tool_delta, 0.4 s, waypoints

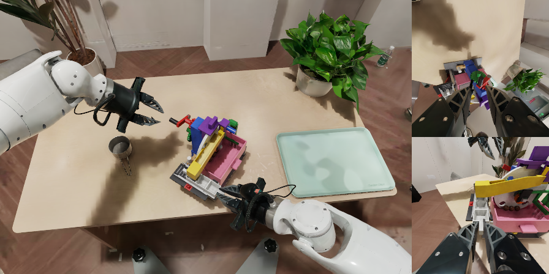R 47 696 257, -72 50 47, 55 1 84, 8. L -131 597 446, 67 73 16, 34 -49 80, 24. Camera 816, 0 85 53, 100 0 0

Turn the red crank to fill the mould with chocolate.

R500500500499500500492 L501505511505498511501
